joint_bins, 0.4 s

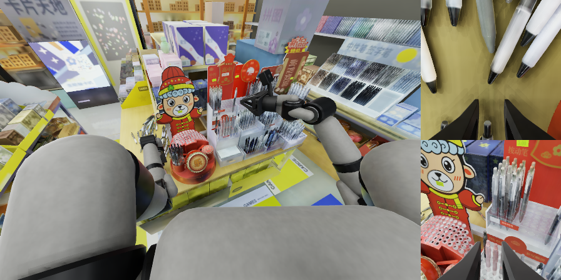R joints -6 40 3 -140 43 49 -20, 558 -89 407, 66 69 -29, 72 -69 1, 17. L joints -10 -2 26 -78 -7 77 -4, 508 338 17, 17 7 -98, 40 -92 0, 20. Torso joints 709. Base. Camera 64 63 676, 71 -3 -71, -2 -100 2

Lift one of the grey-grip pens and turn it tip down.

127 134 126 129 134 124 132 49 140 127 125 108 128 136 128 61 128 128 128 128
